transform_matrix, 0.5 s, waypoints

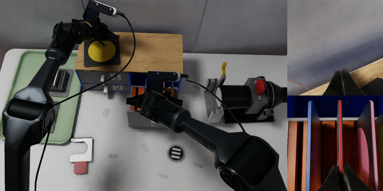R 381 -27 126, 49 -1 -87, -2 -100 0, 4. L 622 146 178, 66 -29 -69, -40 -92 1, 0. Camera -17 -7 956, 44 1 -90, 3 -100 0
right matrix: 0.870 -0.015 0.493 0.381 -0.013 -1.000 -0.009 -0.027 0.493 0.002 -0.870 0.126; gripper: 0.004
left matrix: 0.639 -0.399 0.657 0.622 -0.270 -0.917 -0.293 0.146 0.720 0.010 -0.694 0.178; gripper: 0.000

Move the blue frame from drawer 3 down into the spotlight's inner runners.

right matrix: 0.870 -0.015 0.493 0.378 -0.013 -1.000 -0.009 -0.028 0.493 0.002 -0.870 0.151; gripper: 0.016
left matrix: 0.639 -0.399 0.657 0.621 -0.271 -0.917 -0.293 0.146 0.720 0.010 -0.694 0.178
